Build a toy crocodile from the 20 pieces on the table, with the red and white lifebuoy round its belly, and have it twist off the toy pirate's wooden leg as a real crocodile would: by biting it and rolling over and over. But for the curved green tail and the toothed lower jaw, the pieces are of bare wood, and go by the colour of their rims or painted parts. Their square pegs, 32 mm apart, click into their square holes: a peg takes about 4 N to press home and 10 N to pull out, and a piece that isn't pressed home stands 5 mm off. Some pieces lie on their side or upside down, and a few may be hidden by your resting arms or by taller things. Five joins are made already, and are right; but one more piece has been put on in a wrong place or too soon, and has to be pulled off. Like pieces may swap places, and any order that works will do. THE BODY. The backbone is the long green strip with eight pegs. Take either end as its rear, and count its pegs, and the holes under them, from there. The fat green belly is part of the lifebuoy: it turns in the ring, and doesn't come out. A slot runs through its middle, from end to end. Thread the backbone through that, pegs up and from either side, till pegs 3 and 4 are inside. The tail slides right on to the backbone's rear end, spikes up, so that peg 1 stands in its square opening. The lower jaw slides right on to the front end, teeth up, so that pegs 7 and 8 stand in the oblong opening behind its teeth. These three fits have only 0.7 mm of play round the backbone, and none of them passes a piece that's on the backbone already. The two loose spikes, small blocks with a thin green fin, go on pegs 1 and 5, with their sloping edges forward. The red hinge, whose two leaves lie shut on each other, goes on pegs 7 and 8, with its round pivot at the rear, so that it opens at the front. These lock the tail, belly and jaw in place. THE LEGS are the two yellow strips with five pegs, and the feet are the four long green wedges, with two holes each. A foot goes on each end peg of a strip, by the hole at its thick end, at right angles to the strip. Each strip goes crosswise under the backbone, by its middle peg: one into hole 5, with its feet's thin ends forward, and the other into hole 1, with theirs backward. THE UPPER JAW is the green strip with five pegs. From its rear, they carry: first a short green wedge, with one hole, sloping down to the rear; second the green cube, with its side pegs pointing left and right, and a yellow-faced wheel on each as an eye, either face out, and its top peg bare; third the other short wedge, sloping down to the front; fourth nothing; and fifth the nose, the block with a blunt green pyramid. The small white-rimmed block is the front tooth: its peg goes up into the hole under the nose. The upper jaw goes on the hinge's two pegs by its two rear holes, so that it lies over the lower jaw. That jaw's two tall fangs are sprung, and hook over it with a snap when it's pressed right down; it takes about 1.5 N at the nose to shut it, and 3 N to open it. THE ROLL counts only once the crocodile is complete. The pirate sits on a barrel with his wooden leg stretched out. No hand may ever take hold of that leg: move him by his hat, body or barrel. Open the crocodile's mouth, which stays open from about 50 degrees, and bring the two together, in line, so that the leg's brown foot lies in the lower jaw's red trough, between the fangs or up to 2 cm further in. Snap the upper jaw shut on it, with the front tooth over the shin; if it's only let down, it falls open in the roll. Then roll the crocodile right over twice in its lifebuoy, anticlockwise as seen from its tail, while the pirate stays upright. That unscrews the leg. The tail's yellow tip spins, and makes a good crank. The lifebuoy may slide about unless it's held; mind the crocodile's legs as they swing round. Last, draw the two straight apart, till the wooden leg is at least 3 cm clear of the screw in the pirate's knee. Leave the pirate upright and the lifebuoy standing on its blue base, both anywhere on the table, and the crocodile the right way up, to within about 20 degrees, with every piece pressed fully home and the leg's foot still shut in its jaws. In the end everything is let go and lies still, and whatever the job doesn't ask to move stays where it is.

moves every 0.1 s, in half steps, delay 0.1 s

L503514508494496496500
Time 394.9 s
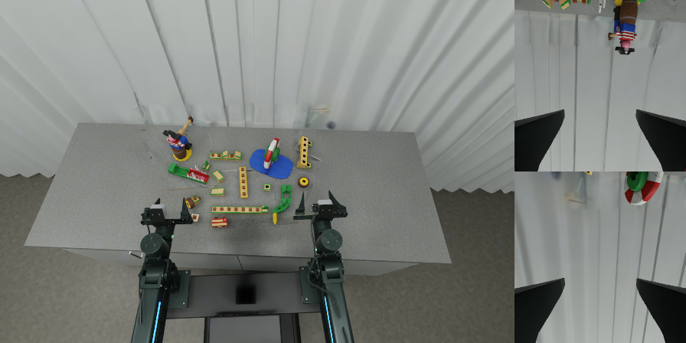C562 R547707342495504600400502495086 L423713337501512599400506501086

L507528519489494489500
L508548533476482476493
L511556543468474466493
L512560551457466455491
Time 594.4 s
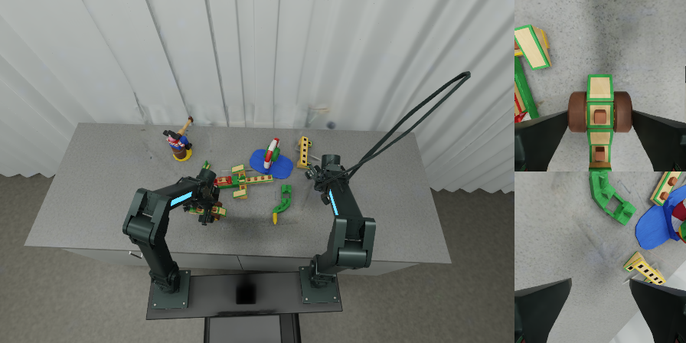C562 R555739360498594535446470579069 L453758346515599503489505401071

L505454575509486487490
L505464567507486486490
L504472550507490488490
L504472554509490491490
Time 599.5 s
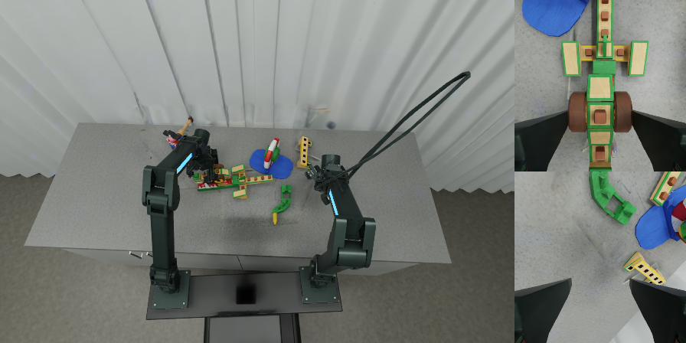C562 R555739360498594535446470579069 L455752384529596505510502401071

L496510494
L496508494
L496506494
L496504494
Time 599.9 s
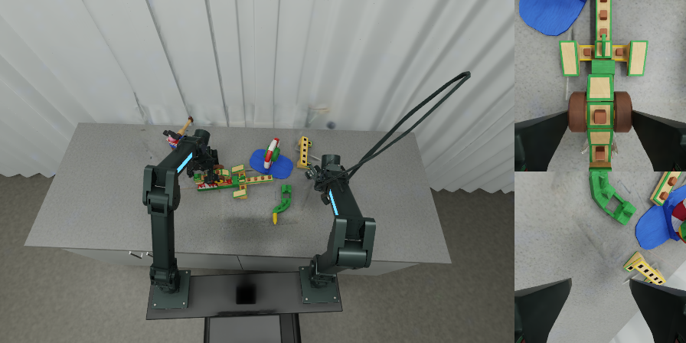C562 R555739360498594535446470579069 L455753383529596504510501401071

L496504494
L496504494
L498504496
L498504496
hold
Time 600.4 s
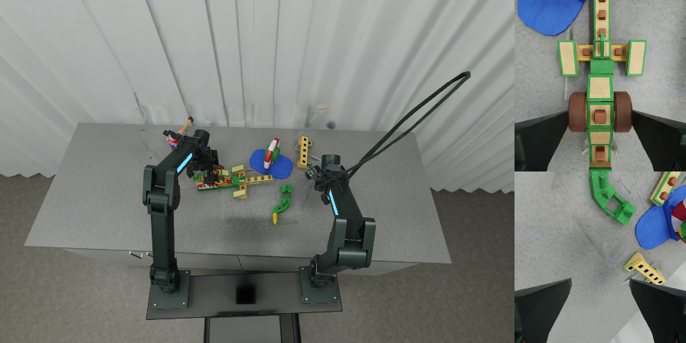C562 R555739360498594535446470579069 L455754383529596503510500400071

hold
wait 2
L496502496500500502490
L494504494
L496504498
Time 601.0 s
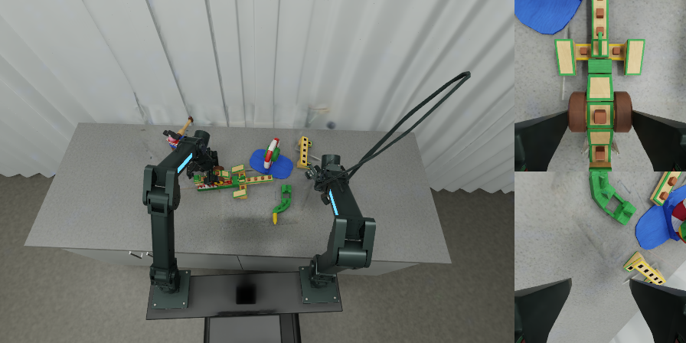C562 R555739360498594535446470579069 L455754382529596502510499400071

L498500504
L498498504
L498500502
L498502502
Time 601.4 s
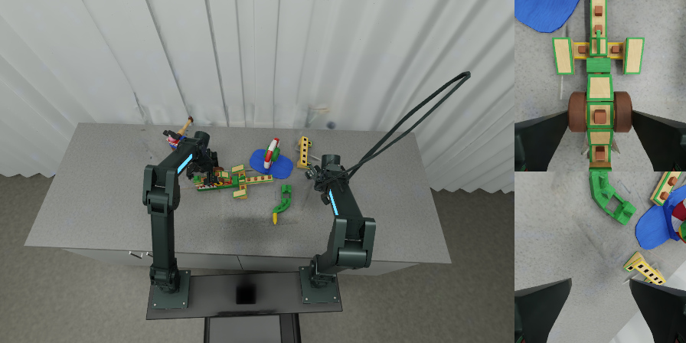C562 R555739360498594535446470579069 L455755382529596502510500400071

L498504502
L498506502502500504490
L498510502
L498510500
L498508500
L498508500
L498508502
L498508500
L498508500
L498508502
L498508502
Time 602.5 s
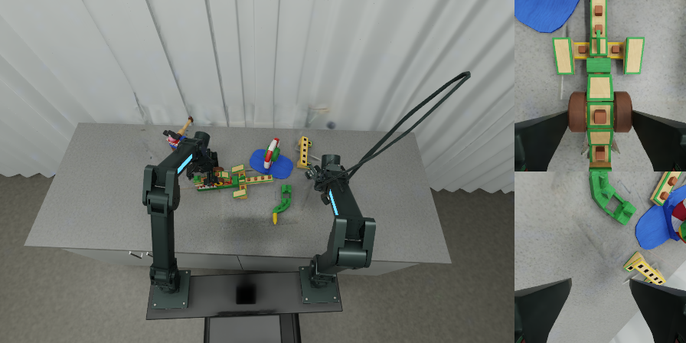C562 R555739360498594535446470579069 L455755382529596503509500400071

L498500504
L498490506502500502490
L498492504
L498492502
L498492502
L498494502
L498496502
L500496502
L498498502
L500500502
L498504502
L498510500498498500490
L498510500
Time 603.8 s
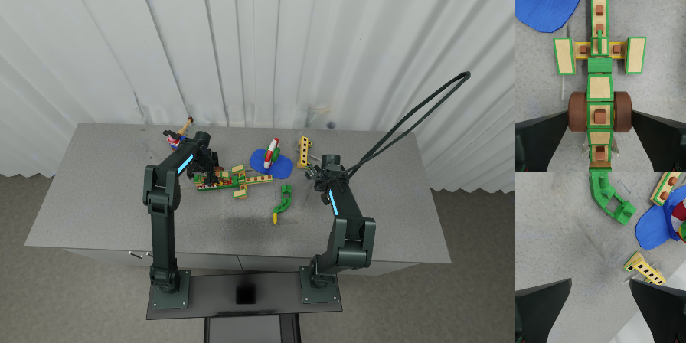C562 R555739360498594535446470579069 L455756382528596503509500400071

L498506500
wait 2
L496508498498500502490
L492514493498498504490
L491522491496498506490
L489528489493498508490
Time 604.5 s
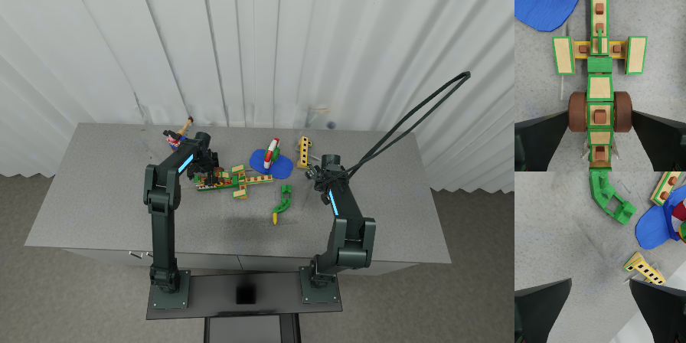C562 R555739360498594535446470579069 L455757382528596503510500400071

L489528487493500508490
L487530485493500510490
L485530481493500510490
L484534479491500511490
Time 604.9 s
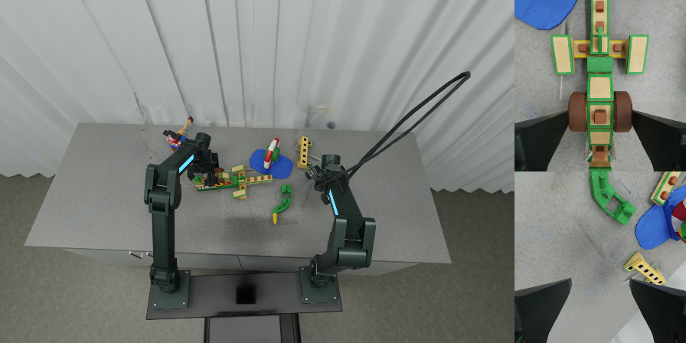C562 R555739360498594535446470579069 L455758382528596503510500400071

L482540477489500513490
L480544474489500515490
L478546474489500515490
L478544474489500515490
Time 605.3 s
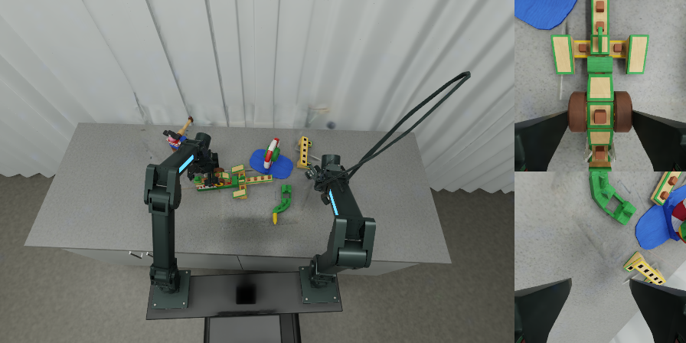C562 R555739360498594535446470579069 L455758382528596503510500400071

L478542474489500515490
L480540476489500515490
L478540476489500515490
L478540474489500515490
L480540474489500515490
L480540474489500515490
L478540476489500515490
R485496515500498496500 L489508491498500506490
R468492530500494494500 L500474506504500498490
R440486556503486486492 L494452500
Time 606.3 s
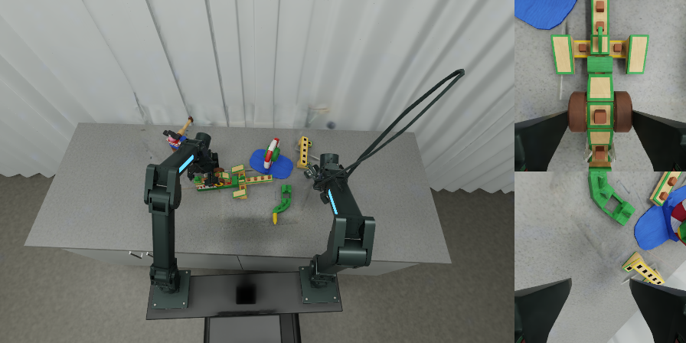C562 R552738363499594535444471577069 L455758382528596502510500400071

R423482573503480480492 L488428495
R412480582504474474489 L463422489502502498490
R414480582504472470493 L449430488506504494490
R414482580502468466491 L421450478504506496490
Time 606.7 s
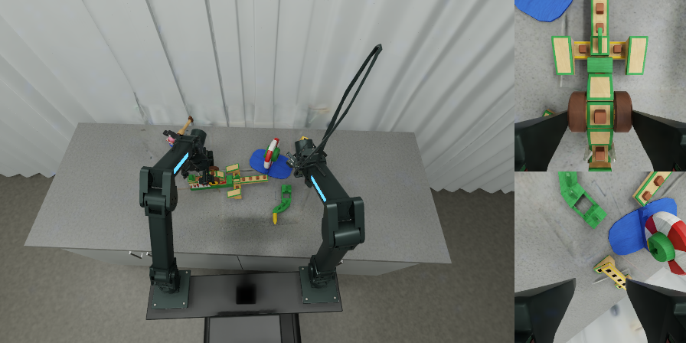C562 R536734379506592539428477566056 L447748380524597503510500401071

R416484582503466464494 L402462465500508498490
R418486582503468464493 L392468462502508500490
R420488580502470466495 L390470464504508500490
R430502577502474472500 L400472469504508500490
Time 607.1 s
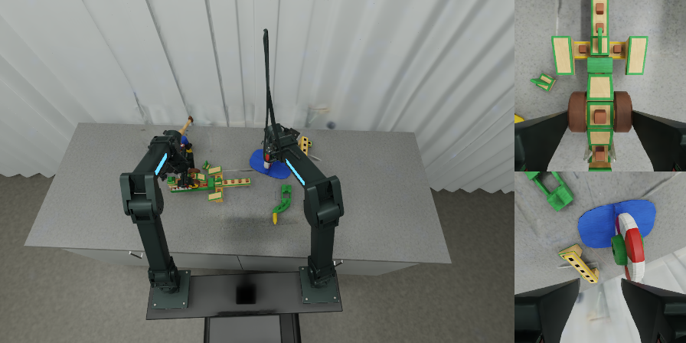C562 R520731394514589544414489550048 L428745374522598501509499400071

R440514576500480478500 L408474469504510498490
R472528550499490486500 L437476477504508496490
R498534524497496492500 L463480485504506494490
R509522509 L494482498504506494490
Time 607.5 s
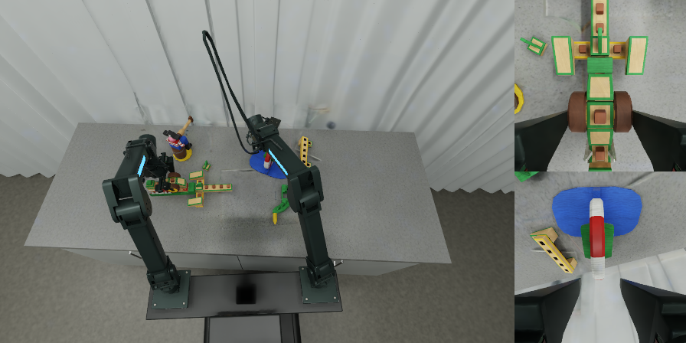C562 R511734406519587546408499540046 L409743368519598500507499400071

R506510506 L508484503505504492490
R502504502 L514484505505502492490
L514484505505502492490
L512484507507502492490
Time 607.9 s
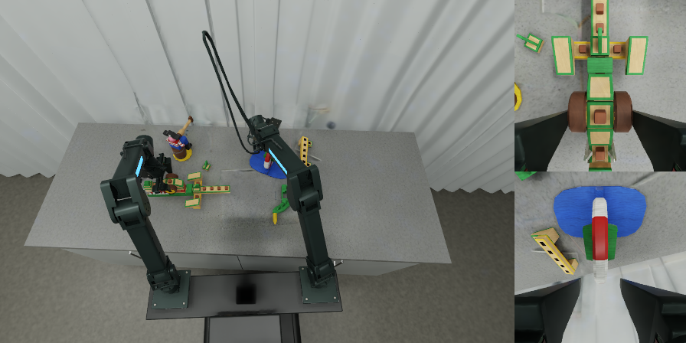C562 R511735406519587546409499540046 L409743368519598499505498400071

L514484507507502492490
L510486507504500494490
L506492504
L502496500
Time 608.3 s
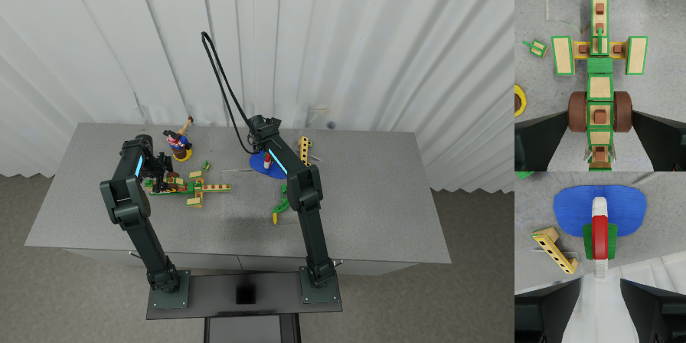C562 R512735407520586546409499540046 L410741368522598501505500400071

hold
hold
hold
hold
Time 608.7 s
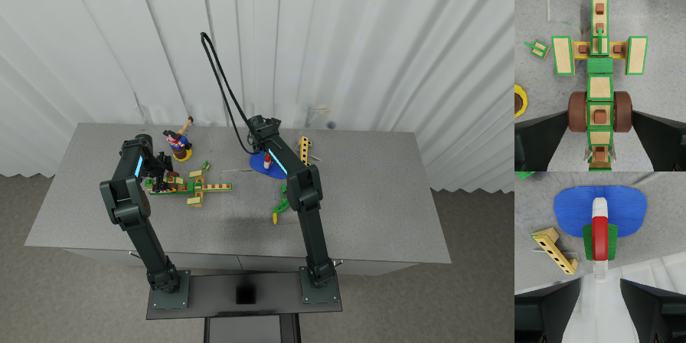C562 R512736407520586546408499540046 L410741368522598502505500400071

hold
R502510506
R505518512
R507524517
R509522519
R507516517
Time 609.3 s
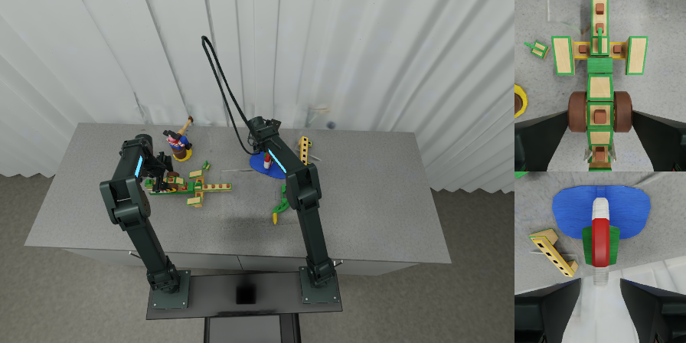C562 R513740409521587546409500540046 L410741368522598501505500400071

R503512512
R501510510
R501510510
R503512510
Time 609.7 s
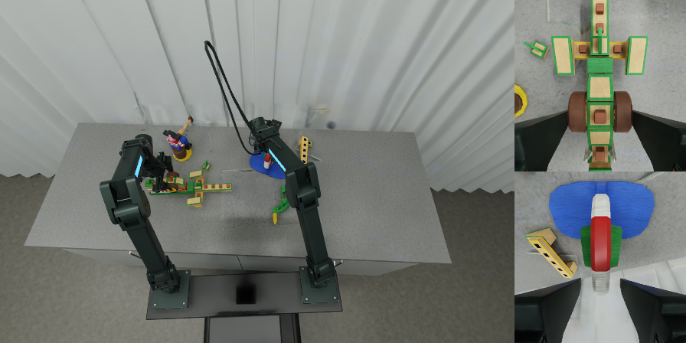C562 R513743410521586546409501540046 L410741368522598501505500400071

R501508510
R499506508
R498504506
R498502504500498502461
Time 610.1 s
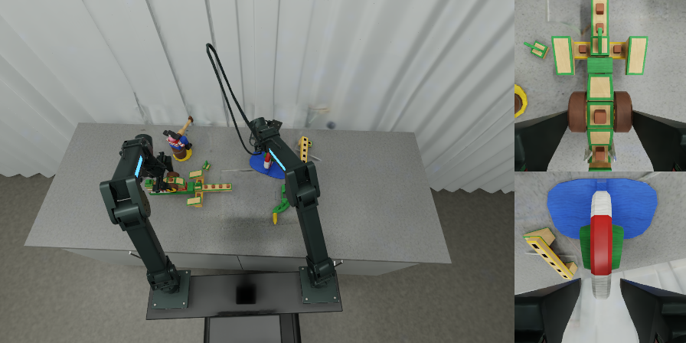C562 R514744411521586546409501540046 L410741368522598501505500400071

R500500502500498502461
R500498502500498502475
R500498502500500502488
R500498502500500502488
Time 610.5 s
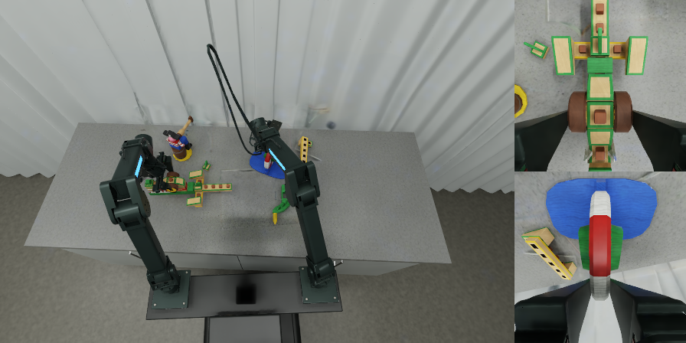C562 R514745411521586546408501540020 L410741368522598501505500400071

R500498502500500502488
hold
hold
hold
hold
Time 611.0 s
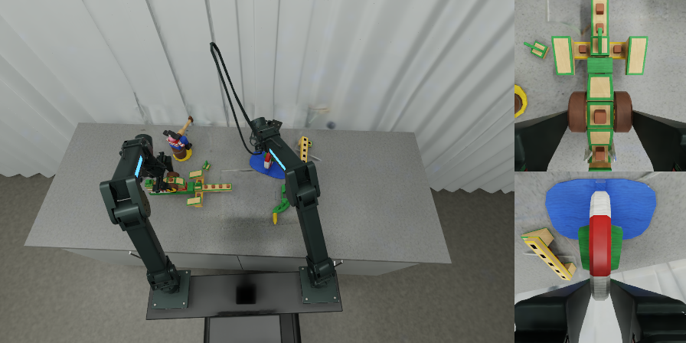C562 R514745411520587546408500540020 L410741368522598501505500400071

R500490500
R500482500
R488446495502494500490
R477412492502486500490
R453410485506478500490
R435422477510474501490
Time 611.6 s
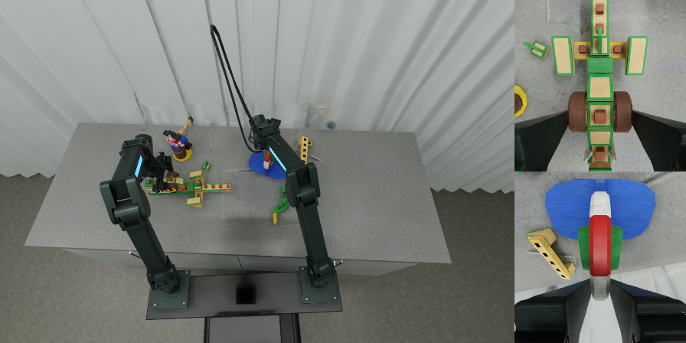C562 R510736409517588545406501533020 L410741368522598501505500400071

R428446471506472500490
R449468478504480500490
R462474467506482500490
R471474456508480499490
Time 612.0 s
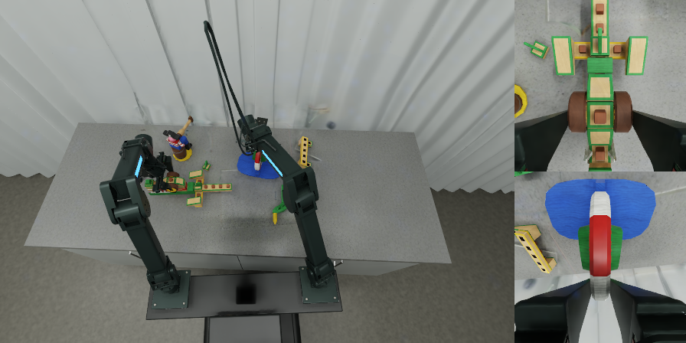C562 R500733403509588546402500519020 L410741368522598501505500400071

R460470445508474499490
R462470467510480503490
R467476463510482505490
R475482454510484503490
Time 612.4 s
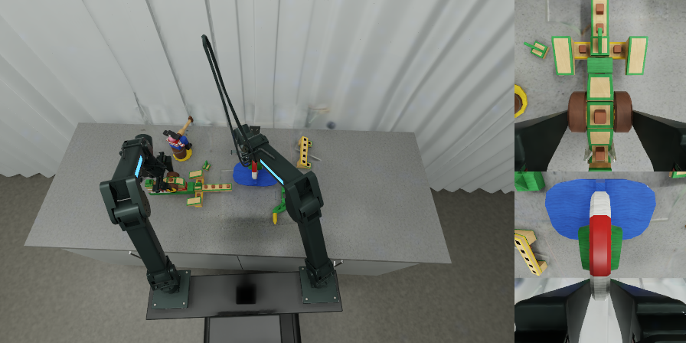C562 R494732392503589546400501505020 L410741368522598501505500400071

R475482452510484501490
R471484452510488503490
R471486452512494505490
R477488458510498503490
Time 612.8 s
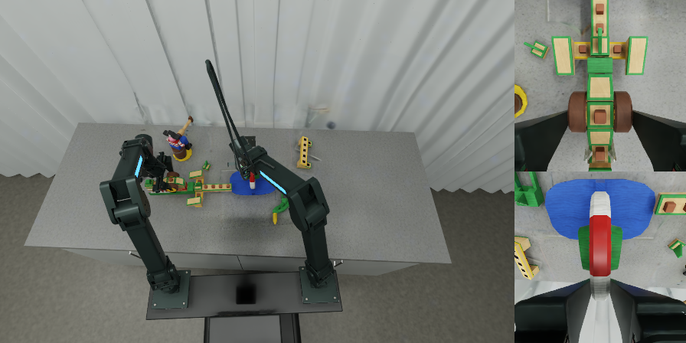C562 R490734379499589546400501495020 L410741368522598501505500400071

R482498473510502503490
R489504487512504503490
R494506494512504503490
R494502498510504503490
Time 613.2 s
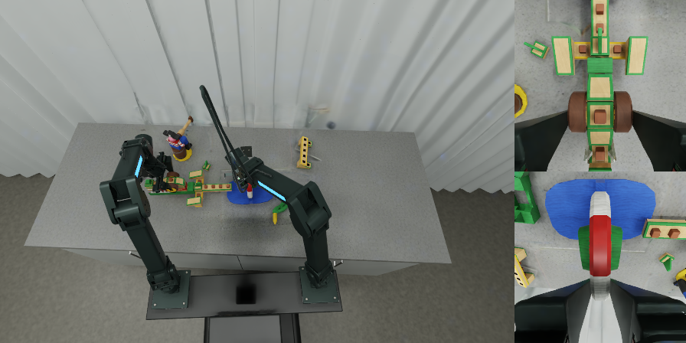C562 R488739373498589546400502493020 L410741368522598501505500400071

R492494501512504503490
R492490503512504503490
R496488504510504503490
R497488508510504503490
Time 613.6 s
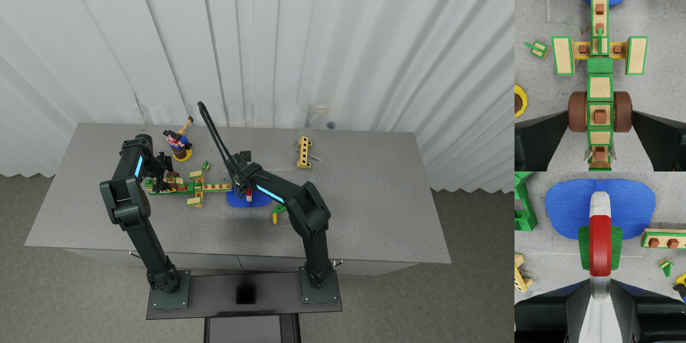C562 R487741371498589546400501493020 L410741368522598501505500400071

R499492512510504503490
R497494512510504503490
R497496512510504503490
R499492512508504501490
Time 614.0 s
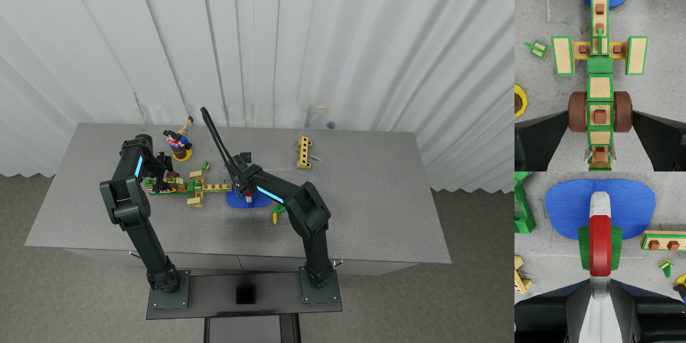C562 R487743371497588547400500494020 L410741368522598501505500400071

R499488512508502501490
R499484512508502501490
R499484512508502501490
R499484512508504501490
R499484512508502501490
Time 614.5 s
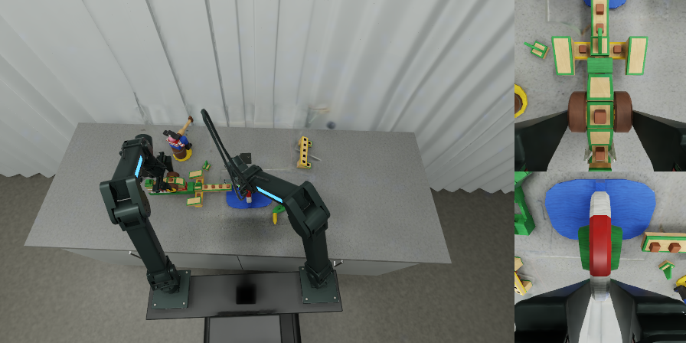C562 R487743371498588547400501494020 L410741368522598501505500400071

R497484510508502501490
R498488506506502502490
R498490504
R500494502
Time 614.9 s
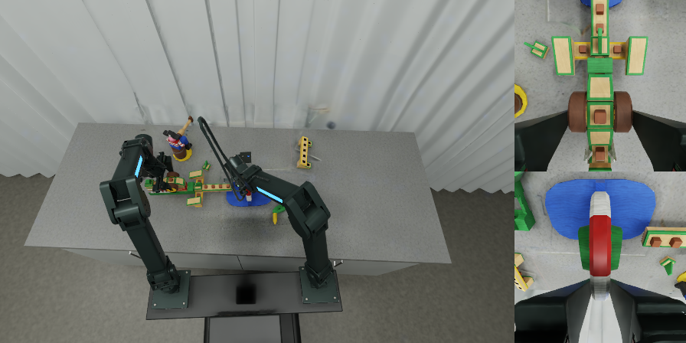C562 R487742372498587550400500495020 L410741368522598501505500400071

hold
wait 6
R498508500 L510500501
R498514500502500500490 L520498501
R498518498 L524498502500500498490
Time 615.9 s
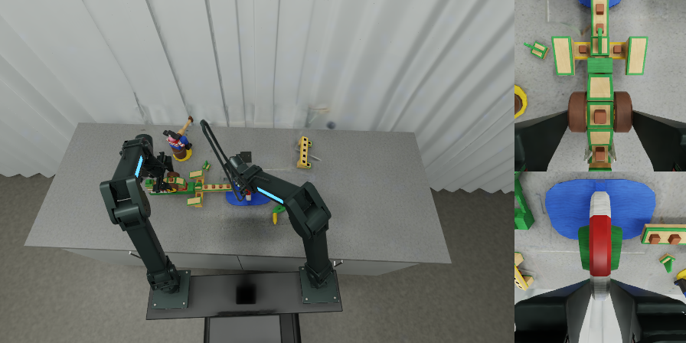C562 R487742372498586550400500495020 L411741368522598501505500400071

R498518498 L522498502
R496516500 L516498501
R498514500 L518498503500500498490
R498512500 L518498503
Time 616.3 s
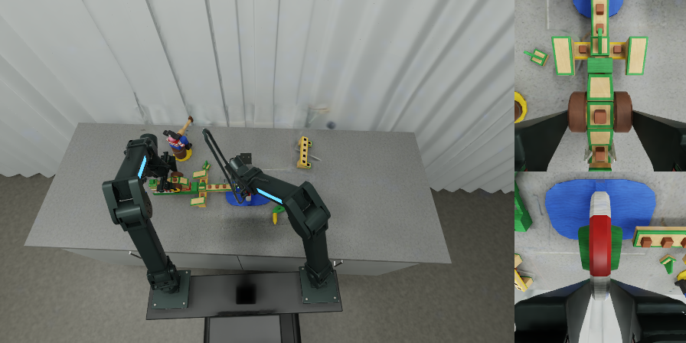C562 R487744372497586551400500496020 L415741368523597501504500400071

R498512500 L518498503502500496490
R498512500 L514498503
R500510498 L508498503
R500508498 L504500502
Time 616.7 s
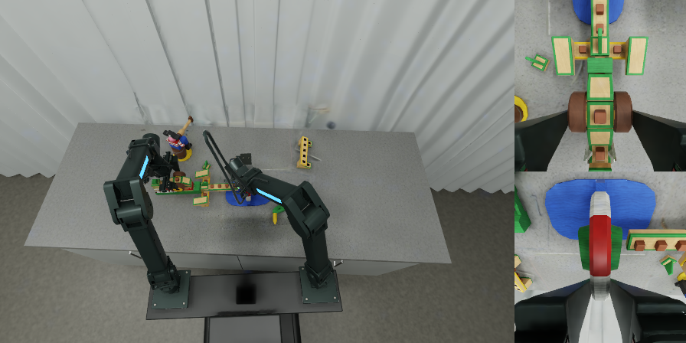C562 R486745372497586551400500496020 L417740368524597501504500400071

R500508498
R500508498
R500508498
R500506498
R500506498
R500506498
R500506498
R500504498
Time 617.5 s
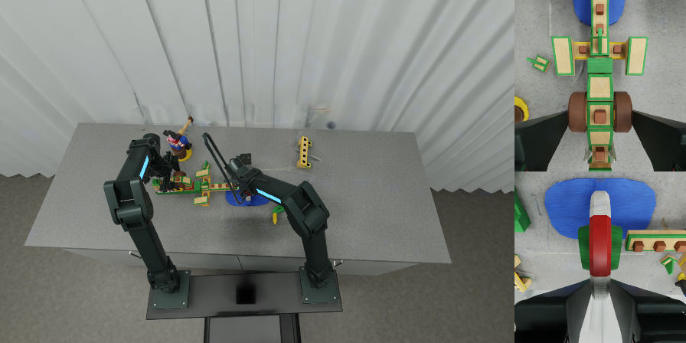C562 R486745372497586552400500496020 L417740369524597502505501400071

R500504498
R500504496
R500504496
R500504496
R500504496
R500504496
R500504496
R500504496
R500502498
R498502498
R500502496
R500502496
R500502498
R500502498
hold
L504500504
L506498506498500498490
L512498507
L512500505
L510502501
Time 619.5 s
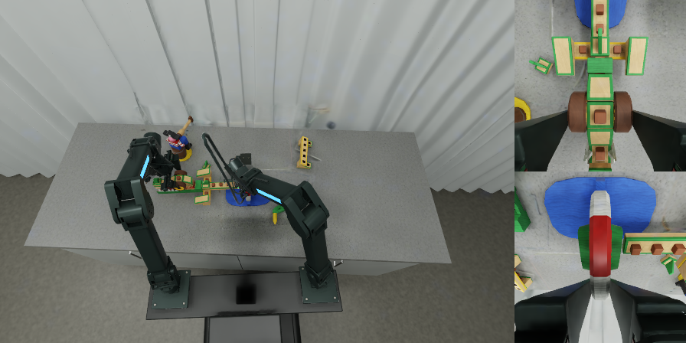C562 R486745373498586552400500496020 L419740370525597502504501400071

L506502500
L504502500
L506502500
L510504501
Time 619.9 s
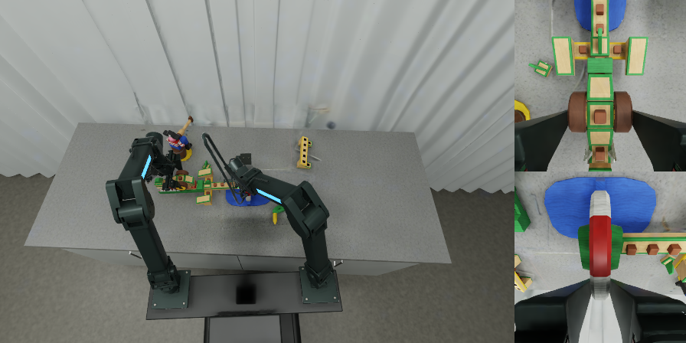C562 R486745373498586552400500496020 L420740370525597502505500400071

L514504501
L516502501
L514502501
L512500501
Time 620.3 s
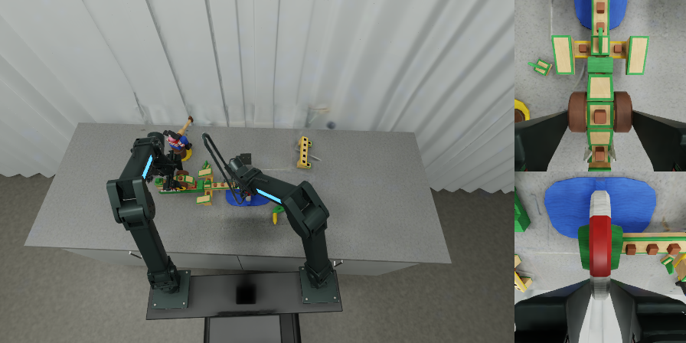C562 R486745373498586552400500496020 L420740370523597501505500400071

L512500501500502494490
L512500501500502494490
L512500501500500494490
L512500501500500494490
L512500501500500494490
L512500501500500494490
L512500501500500494490
L504500500500500498490
L498502500
L494502498500500502490
L496502498
L496500500
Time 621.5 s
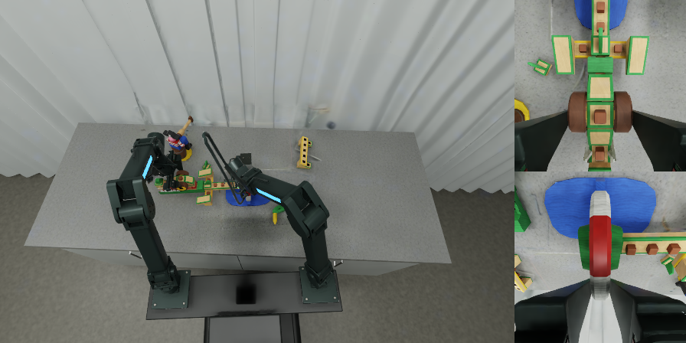C562 R486745373498586552400500496020 L422741370525597501505500400071

L488500499500498506490
L480500499499498508490
L480500499499498508490
L482500499499498508490
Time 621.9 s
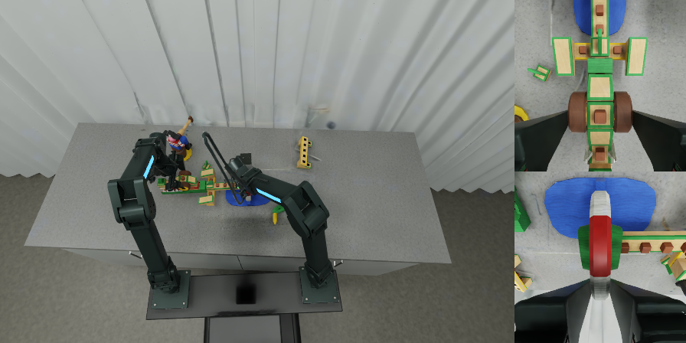C562 R486745373498586552400500496020 L422741370526597501505500400071

L484500499499498508490
L488500499
L492500499
L496500500
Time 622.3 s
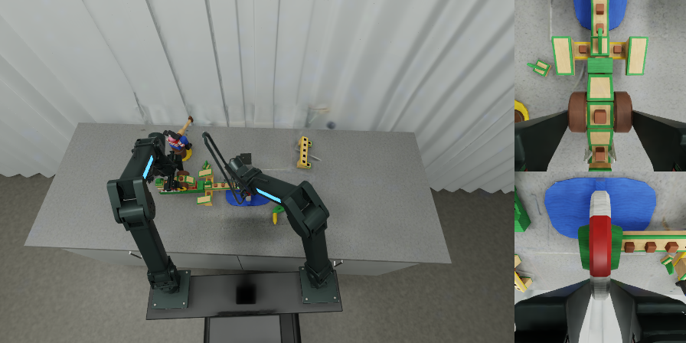C562 R486745373498586552400500496020 L420741369523597501505500400071

hold
hold
hold
L498500502500502496490
L496500502
